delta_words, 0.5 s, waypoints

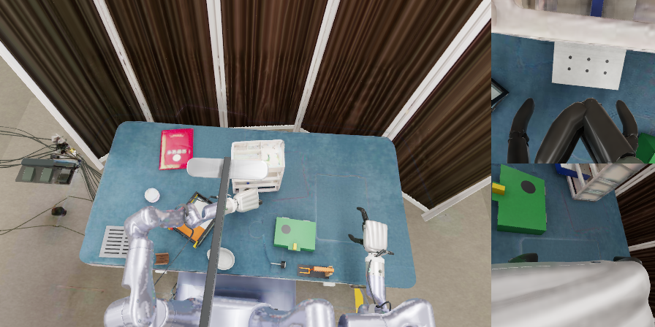R 412 1099 311, -49 65 58, 20 -56 80, 96, tips -20 76 136, -31 155 143, -31 74 86, -43 74 67, -58 71 57. L 16 1252 446, -4 100 7, 98 2 18, 94, tips 28 73 138, 42 153 144, 34 77 77, 47 83 63, 62 81 51. Camera 1320, 1 89 45, 100 -1 0

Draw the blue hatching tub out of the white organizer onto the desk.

R close 1 L right 10 down 23 away 13 tipaway 1 cw 6 tipleft 5
